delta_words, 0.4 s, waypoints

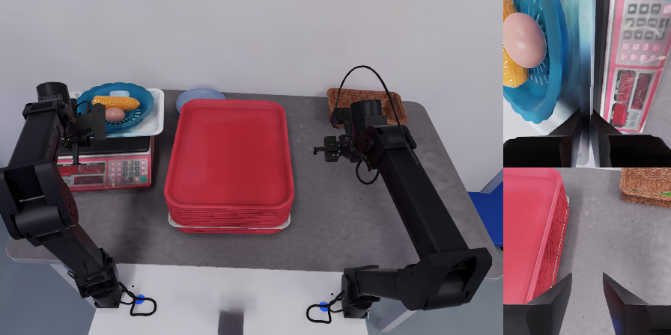R 245 593 573, -7 77 64, 99 0 11, 37. L -441 649 652, -15 81 57, 10 58 -81, 6. Camera 840, 3 76 65, 100 -4 0

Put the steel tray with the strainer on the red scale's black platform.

R close 1 L left 63 down 41 away 23 tipaway 1 cw 4 tipright 3 close 6
